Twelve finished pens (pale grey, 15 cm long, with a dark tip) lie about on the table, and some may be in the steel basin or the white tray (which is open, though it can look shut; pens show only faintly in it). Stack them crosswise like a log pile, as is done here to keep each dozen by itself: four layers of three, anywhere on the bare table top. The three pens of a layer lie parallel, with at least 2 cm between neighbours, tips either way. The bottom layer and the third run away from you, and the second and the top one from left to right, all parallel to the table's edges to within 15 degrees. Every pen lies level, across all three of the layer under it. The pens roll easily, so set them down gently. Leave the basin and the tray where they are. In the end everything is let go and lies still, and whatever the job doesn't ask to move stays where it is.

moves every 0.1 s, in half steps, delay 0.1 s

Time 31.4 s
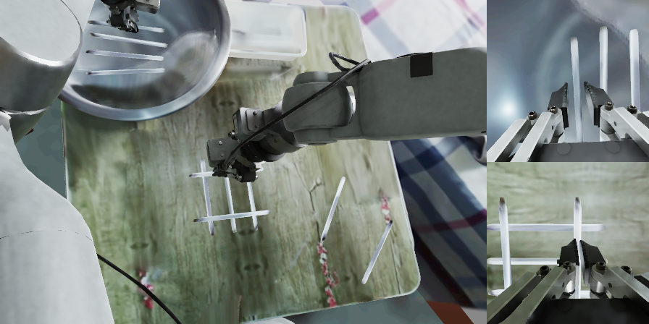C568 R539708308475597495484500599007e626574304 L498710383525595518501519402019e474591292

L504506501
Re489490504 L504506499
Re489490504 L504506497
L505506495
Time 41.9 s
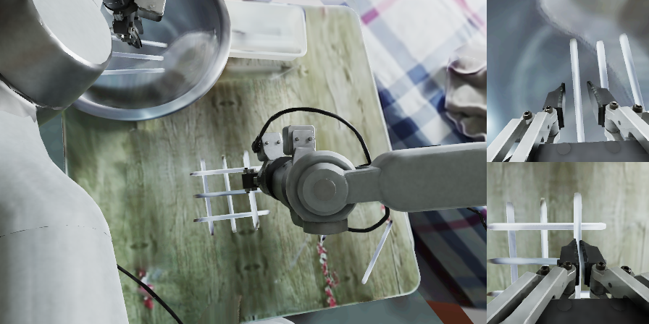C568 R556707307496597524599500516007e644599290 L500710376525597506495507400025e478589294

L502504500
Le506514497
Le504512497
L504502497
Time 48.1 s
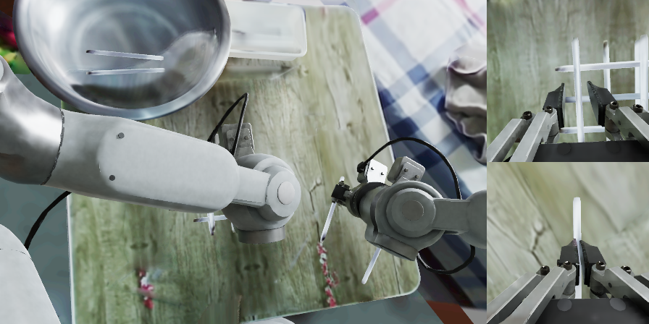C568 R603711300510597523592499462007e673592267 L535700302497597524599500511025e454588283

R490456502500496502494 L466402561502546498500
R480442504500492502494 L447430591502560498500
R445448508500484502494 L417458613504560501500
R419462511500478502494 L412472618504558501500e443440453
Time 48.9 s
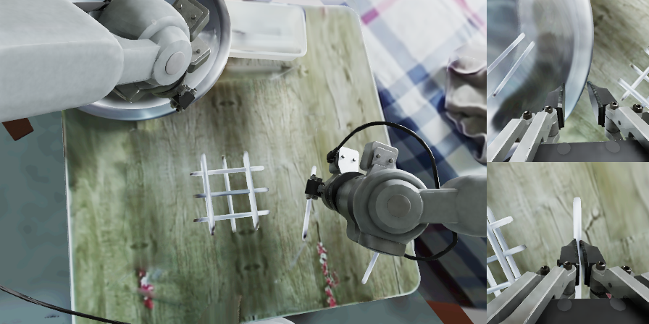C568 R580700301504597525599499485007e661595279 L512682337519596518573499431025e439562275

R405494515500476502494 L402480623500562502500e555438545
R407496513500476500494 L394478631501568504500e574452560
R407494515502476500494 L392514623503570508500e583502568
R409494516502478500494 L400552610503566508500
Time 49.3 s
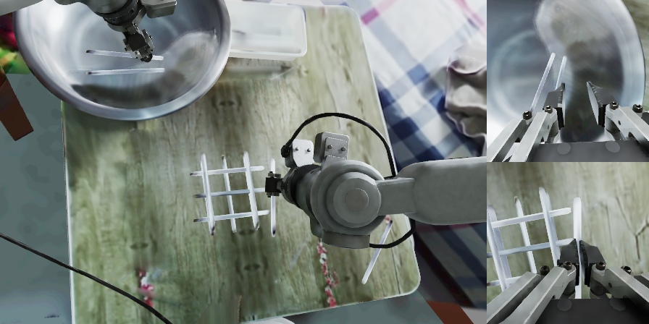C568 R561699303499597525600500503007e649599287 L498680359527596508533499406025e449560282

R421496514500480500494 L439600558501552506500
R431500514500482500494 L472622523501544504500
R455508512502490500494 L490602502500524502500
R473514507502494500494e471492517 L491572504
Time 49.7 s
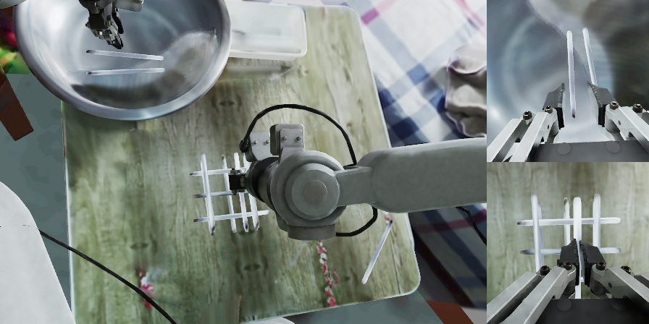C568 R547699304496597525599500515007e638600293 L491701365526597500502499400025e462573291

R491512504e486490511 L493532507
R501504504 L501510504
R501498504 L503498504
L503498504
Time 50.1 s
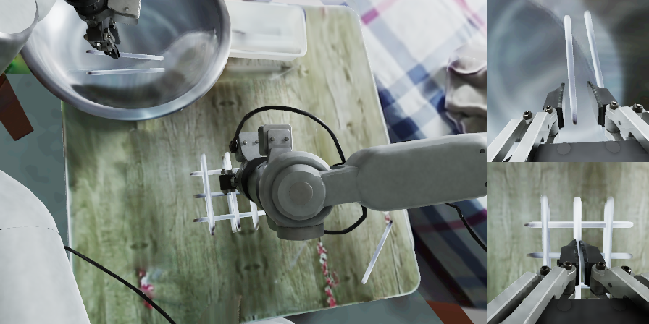C568 R546701305496597525599500516007e635600294 L490705366525597500502500400025e465579292

L503498504
L503498504
L503498504
L503498504
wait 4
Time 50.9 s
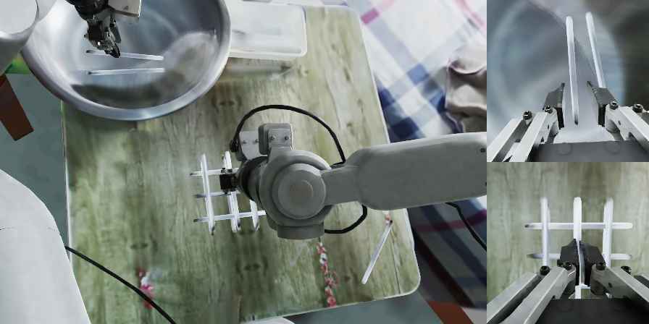C568 R546701305496597525599500516007e635600294 L490704366525597501502500400025e466580292

hold
R500514500 L496510503
R500526502 L491520506
R502532500 L490528502
R504526497 L494526499
R502518498 L498518498
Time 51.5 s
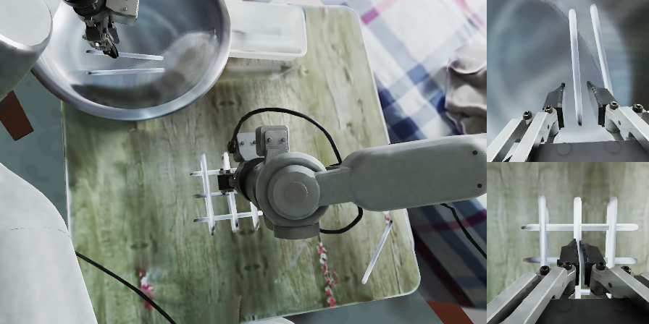C568 R546705305496597525599500516007e634601294 L489708367525597501502500400026e468583292

R502512498 L500514498
R500508498e497492505 L498510498
R500506498e495488507 L500510498
L500506498
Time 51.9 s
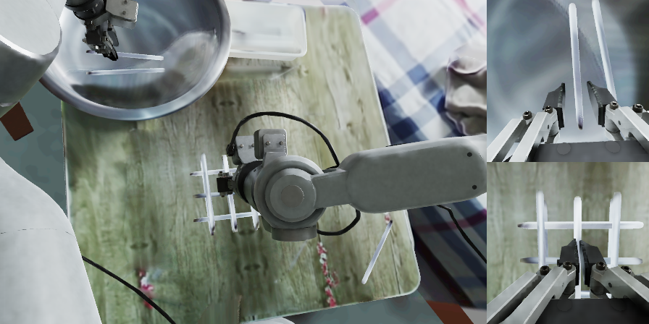C568 R545707305496597525599500516007e633601294 L489710367525597501502500400026e469586292

L500504498
hold
hold
hold
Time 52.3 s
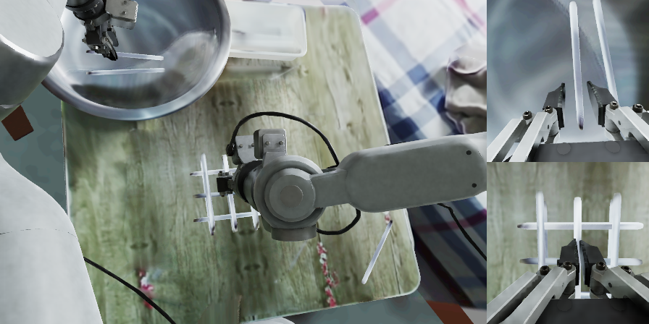C568 R546707305496597525599500516007e633601295 L489710367525597501502500400026e469586292

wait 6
R500498500500500500520 L502502498498500500475
R500496500500500500520 L502502498498500500475
R504476499500500500517 L500502502500500500484
R506458497500502500506 L498500500500498500494
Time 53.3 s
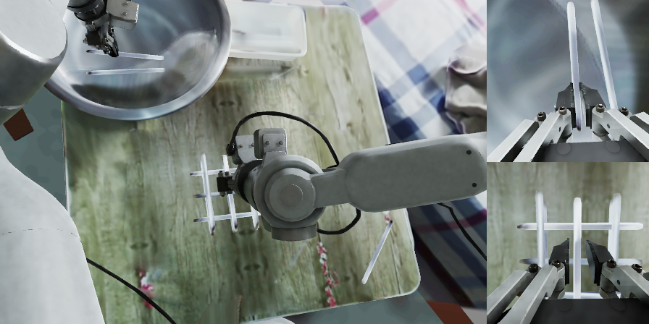C568 R546706305497597525599499516025e635600294 L489711367526597500502499400007e469586292

R543454482500512502500 L498478500500498500494
R581462465500524502500 L498454500500500500494
R615482449498528500500 L504412497
R617496440498528502500 L511382494
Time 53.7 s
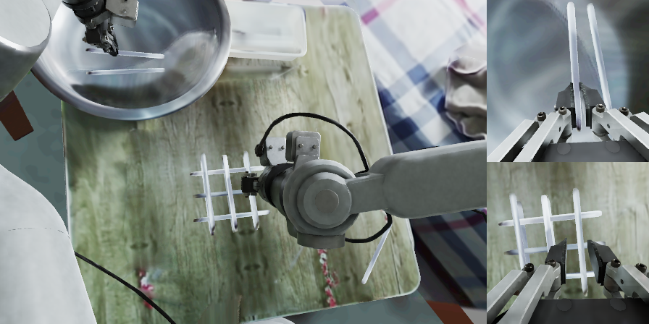C568 R560699301500597526600500501026e646596290 L489704366525597500504499400007e464578291

R627506436498530500500 L544392460502498500494
R622504435498530500500 L571416430e428410460
R621502438498528500500 L593446394496500499494e436440459
R623504437498528500500 L607456395
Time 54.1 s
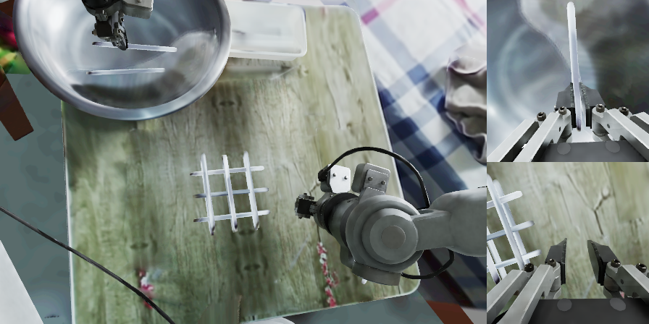C568 R586700290505597525598500479026e665592276 L498688355524597502507500400007e453561286

R625504437498530500500 L605460396499500496494
R625504437498532500500 L599462395499498496494
R617506440498530500500 L597462395
R614508443498528500500e561456385 L597464395500500498494
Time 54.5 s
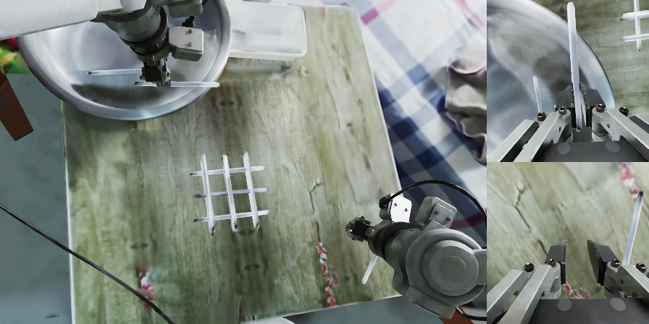C568 R611701280510597524591501458026e681585258 L517681335525597503510500401007e446555281

R582516459498520498500e538474416 L597464395500498498494
R552524472498514498500 L595464393
R519516493 L587502407498500498494
R513506496 L576542417498498498494e536524532
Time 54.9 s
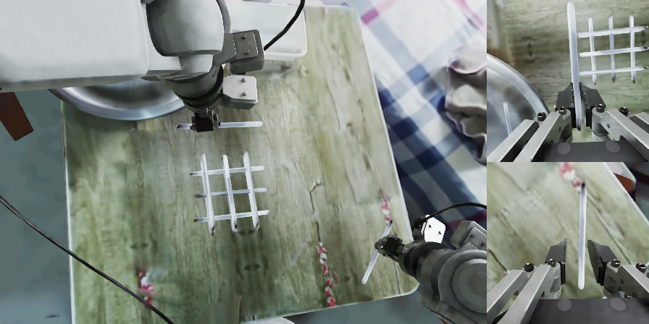C568 R623704274513597521586500449026e687581246 L534677317525597504513501401007e446556281

L543590445e546538539
L510614476498500502494
L489602498
L493574497
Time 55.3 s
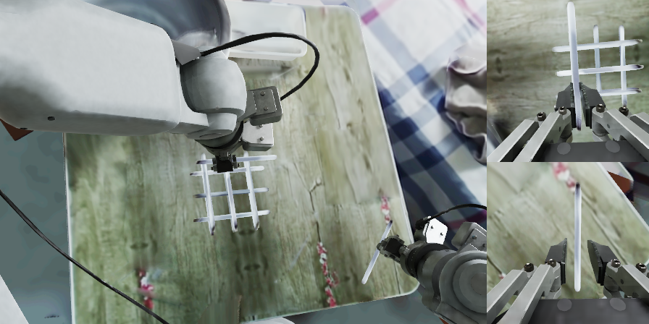C568 R624704274513597521586500449026e687581245 L540696309525597503514500401007e453563286

L497534505e525500516
L496514503e519486513
L494500509
L496498509
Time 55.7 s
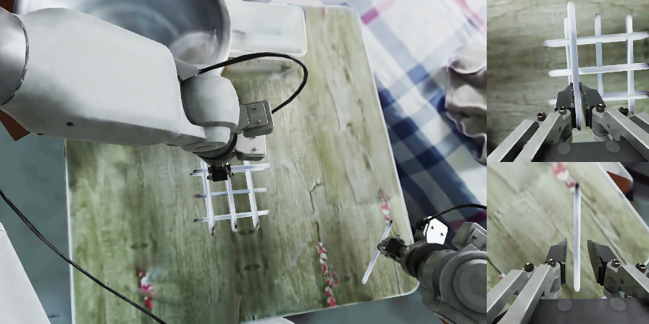C568 R624704274513597521586500449026e687581245 L540700309525597503514500401007e456566288

L497498507
L497498507
L499500504
hold
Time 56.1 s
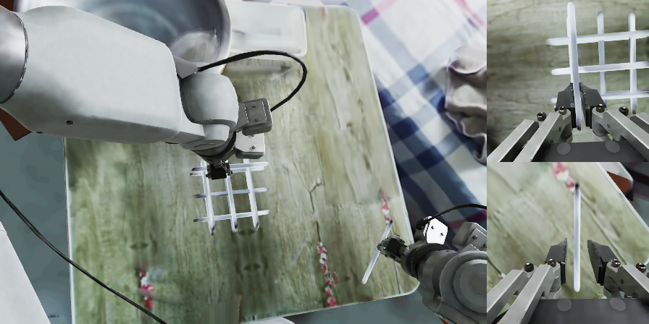C568 R624704274513597521586500449026e687581245 L540700310525597504514500401007e456565288

hold
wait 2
R511514518 L500510500
R525526536 L500522500
R524528534 L498528498
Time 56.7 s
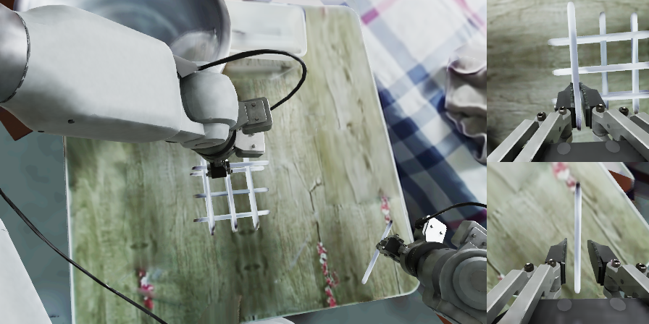C568 R625707276512597520586500449026e687581246 L540701310525597504514500401007e457566289

R511522518 L497526496e525494514
R501516504 L500516498e529484515
R502514500 L494510501
R502510500 L495504505
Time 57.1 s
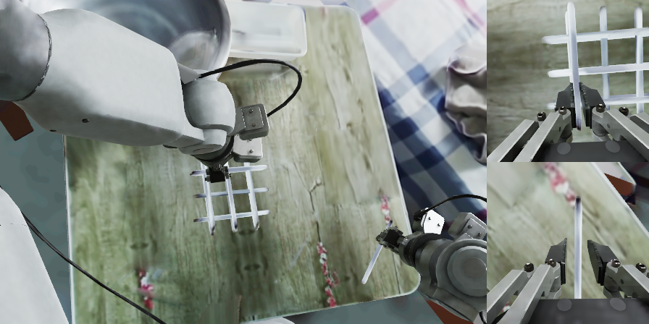C568 R627710279513597522586500449026e686582247 L540705310525597503514500401007e460565291

R502508498
R500506498 Le513488506
R500504498 Le513488506
hold
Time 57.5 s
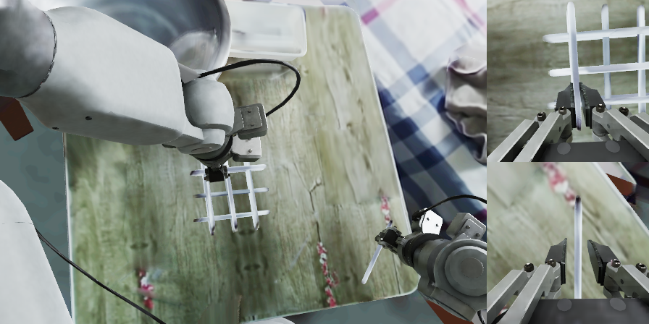C568 R627711279513597521586500449026e686582247 L540705310525597503514500401007e461565291

hold
hold
hold
R500502498500500500474 L502500498500500498520
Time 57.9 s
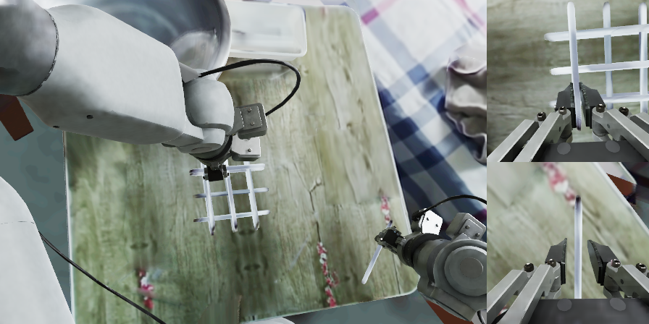C568 R627711279513597521586500449026e686582247 L540705310525597504514500401007e462564291

R500504498500500500474 L500498498500500500520
R500502500500498500483 L500476498500500500517
R500502500500500500494 L500454500500500500505
R500480500500500500494 L490414514e487422486
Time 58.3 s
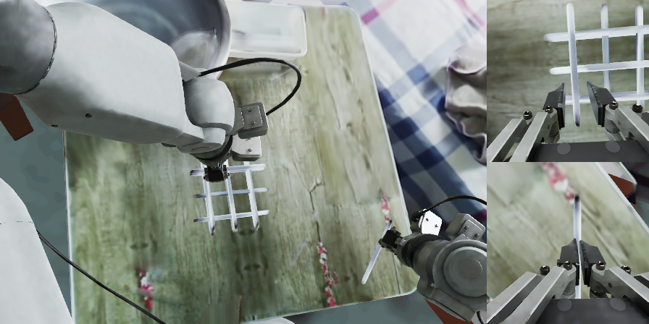C568 R627711278513597521586500449007e686582247 L539701310525597503514500401026e461559290

R500458500500500500494 L482386526504500499500e479398475
R469440508502472502494 L447412566508500501500
R436438516502446502494 L418456586508498501500
R411458512500432502494 L393486607509496503500
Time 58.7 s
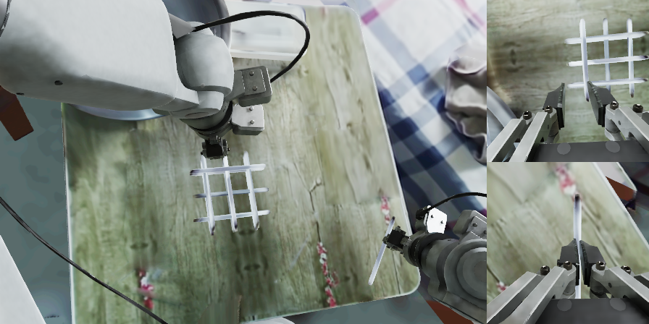C568 R622702279509597523594499466007e687580245 L531686319525597506514503401026e456547287

R397476515500424502494e490520522 L394492613509496503500
R391488516500422502494e484530533 L393494615509496503500
R391490516502424502494 L392494613509496503500
R393492517502424502494 L392504613509496503500e481528493
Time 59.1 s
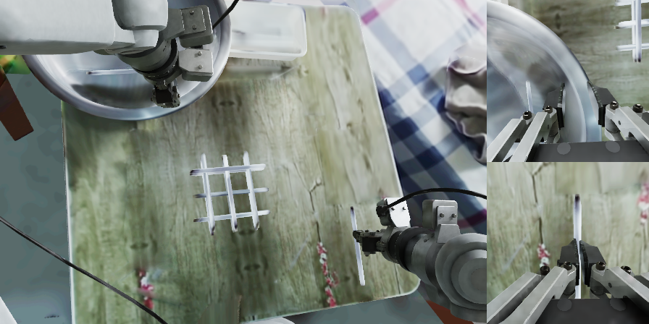C568 R600699281495597524598500521007e684582252 L511684340524596511515508401026e452547284

R396492521502424502494 L394514611509496503500e486544501
R398492522502424500494 L428564576506496501500
R398492522502424500494 L458602548508496501500
R397490525502426502494 L485606509
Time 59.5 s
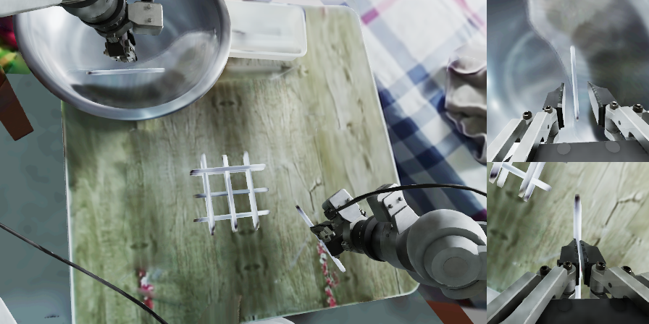C568 R578698282482597516571501570007e675586266 L496694357523596518516514402026e452555285

R401492524504426499494 L491580497
R401492526504424499494 L498538502e502536502
R399492524502424500494e383438627 L500514500e495518497
R410496530504428499494e371426617
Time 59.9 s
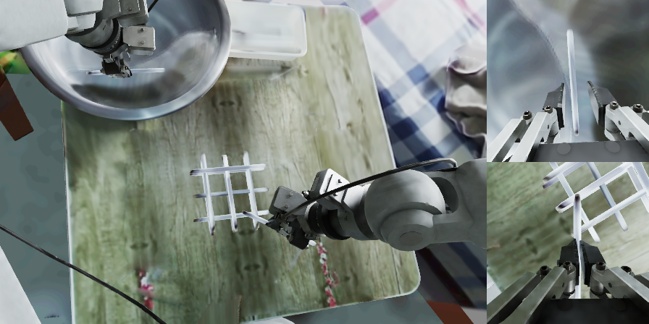C568 R556697283475597503524503597007e659583285 L495704357523596518517514402026e454564287

R417500533506430499494
R442510529506450497494
R462518523504468499494
R486514513502486500494e449472523
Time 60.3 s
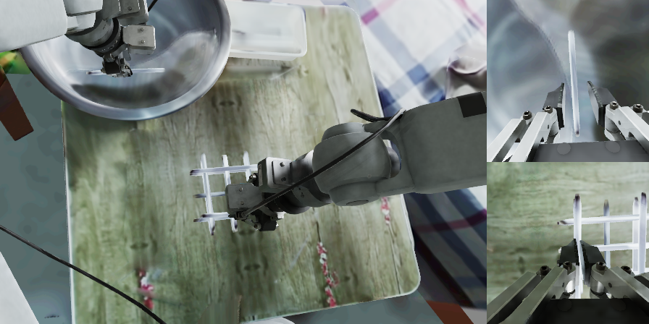C568 R543698286475597495485501599007e639573300 L495704357523596518517514402026e453565287

R498506511e472474513
R503500508
R501498504
R499498504
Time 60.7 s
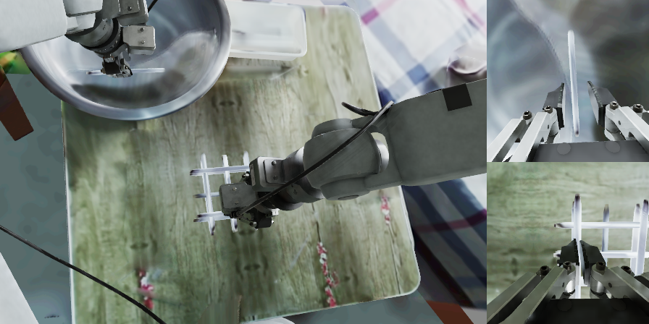C568 R543699287475597496484500599007e634571302 L495704357523596518517514402026e453565287

R499498504
hold
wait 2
R500512500 L518510511500500500495
R500526500 L536520520500500500495
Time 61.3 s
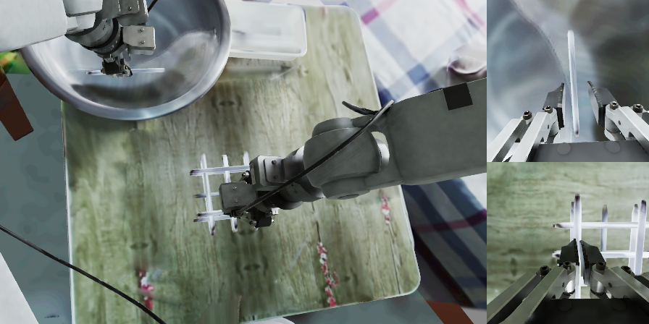C568 R542699288475597496484500599007e633570303 L496705357523596518517514402025e454566287

R502530498e466492512 L531524515
R502526498e458482514 L509522506
R505514503 L496518503
R505510503 L500512502
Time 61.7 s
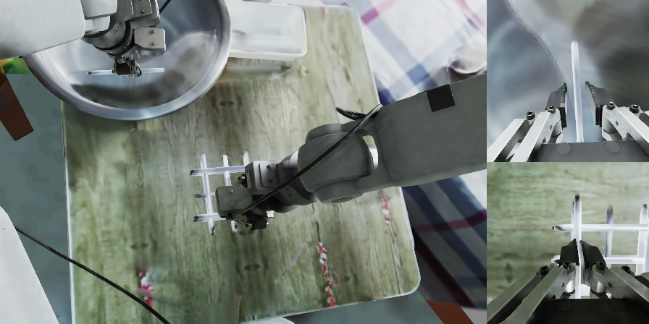C568 R542704288475597496484500599007e628569304 L500709359523596517517514402021e457569289

R500504502e477484506 L502508502
Re473478507 L502506502
R505502503 L502502502
R504502501
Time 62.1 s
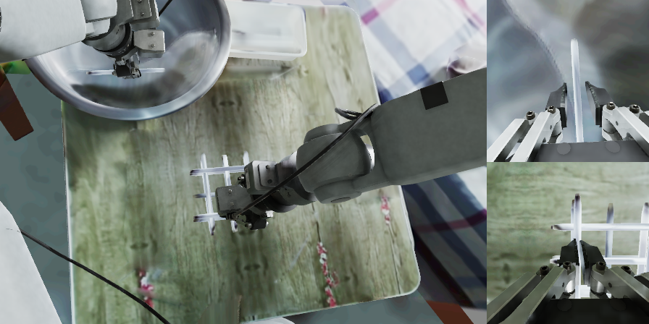C568 R542705288475597496484500599007e625567305 L500710359523596517517514402021e458570289

hold
hold
hold
R500498500500500500534 L502504500500502500479
R500498500500500500534 L502504500500502500479
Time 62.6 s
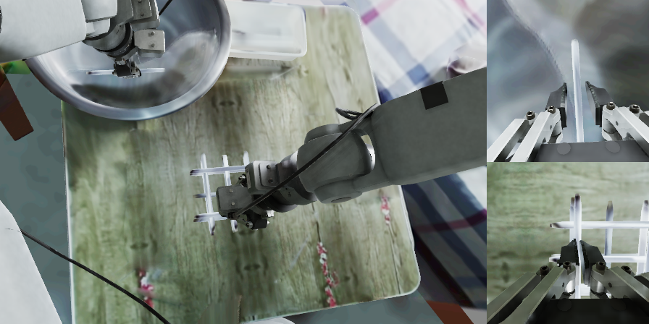C568 R542705288475597496484500599012e625566305 L500710359523596518517514402013e458571289

R500480500500500500528 L498504500498500502488
R502462500500500500510e496458501 L496502501500500502494
R534446510e523432492 L496476501500500500494
R571442522 L497450496500500500494
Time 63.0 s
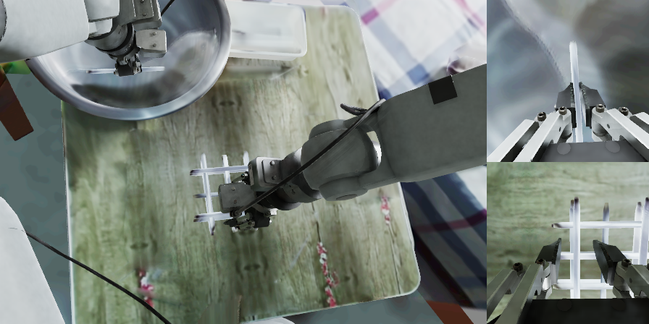C568 R544699288475597496484500599040e629560303 L500710359523596517516513402007e458568289

R605452532 L500404502
R616462534 L505374503500502500494
R624470534 L535384471498502498494
R622470537 L562408440495502497494e462442468
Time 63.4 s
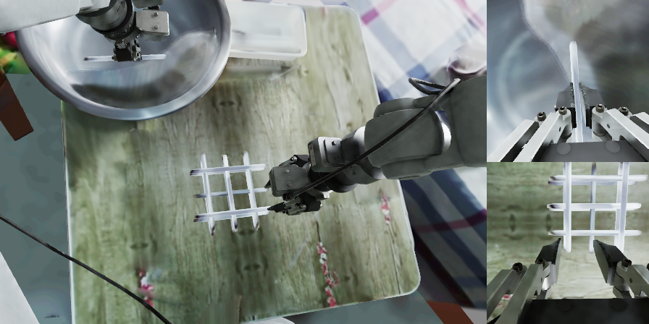C568 R566690295475597496484500599040e643547296 L500690358522596517517513402007e453558286

R616472536 L594454400493504495494e469476475
R612474535e580472437 L605480396495504495494
R585480529e564486448 L609498385491504497494
R559486524 L605500385491504497494
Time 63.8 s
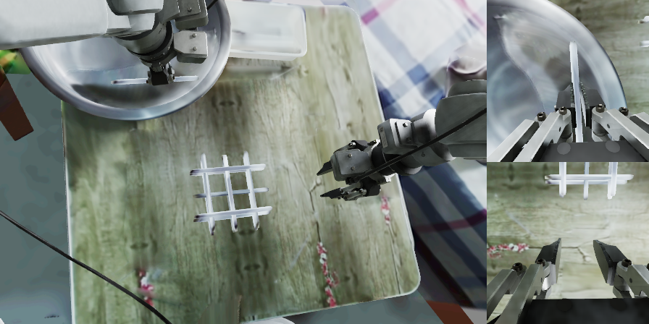C568 R587685301475597496484500599040e656540286 L518685338523597512517508402007e450552283

R529492513 L606498387493504497494
R514498508 L605502383493504497494
L605502383493506497494
L605502383493506497494e548508532
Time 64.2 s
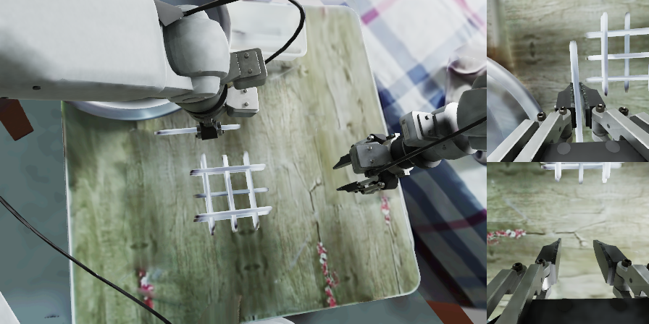C568 R590685302475597496484500599040e660539283 L537685317523597508516504401007e454555286

L590534400493504497494e562522538
L571566418494504499494
L532578452494502499494
L513568479e542528521
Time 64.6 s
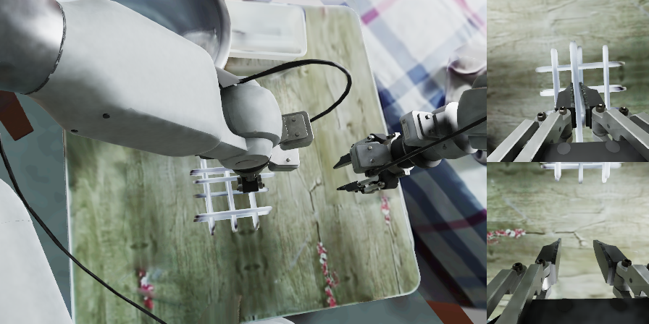C568 R590684302475597496484500599040e660539283 L552695300526597503514500401007e463561292

L496538503e529504513
L493514505
L497500509
L499498506
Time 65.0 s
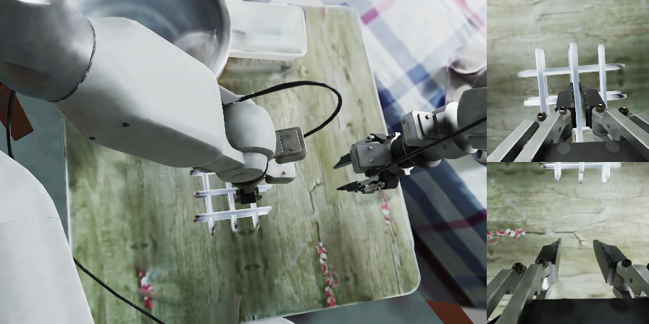C568 R590685302475597496484500599040e660539283 L552700300525597503514499401007e467564294

L499498504
L499498504
hold
L500510502
L500520502
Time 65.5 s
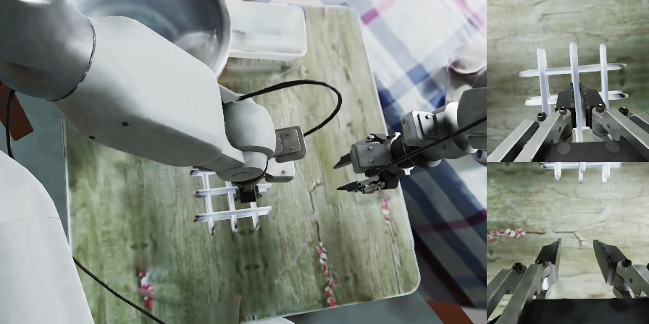C568 R590685302475597496484500599040e660539283 L552700301526597504514500401007e467564294

L500524498
L499522496e522502508
L500516498e522496508
L496510501
